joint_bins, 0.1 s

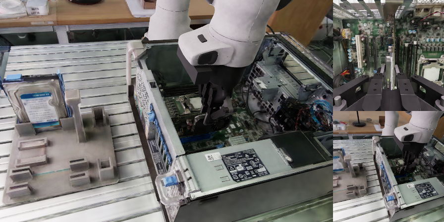R joints 41 6 -12 -146 3 151 36, 401 219 116, 0 0 -100, -81 -59 0, 14. Camera 791 213 485, -69 -15 -71, -33 94 12

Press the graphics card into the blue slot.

128 128 128 128 128 128 128 0
